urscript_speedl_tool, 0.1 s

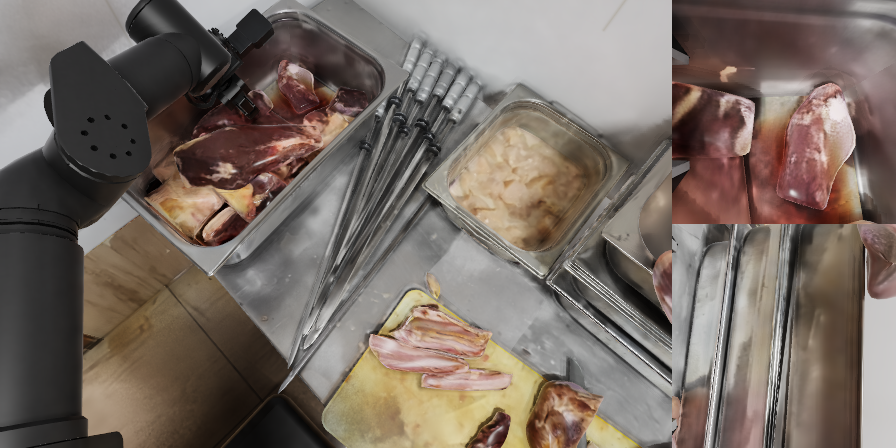R 433 640 -82, 56 28 78, 82 -2 -58, 107. L -195 716 569, 7 93 36, 72 21 -66, 72. Camera 803, 0 92 38, 100 0 0

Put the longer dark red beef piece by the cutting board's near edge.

speedl(in_tool([0.000, 0.000, 0.000, 0.00, 0.00, 0.00]), a=5) # right
rq_move(0) # right
speedl(in_tool([-0.024, 0.018, 0.064, 0.00, 0.00, 0.00]), a=5) # left
rq_move(82) # left
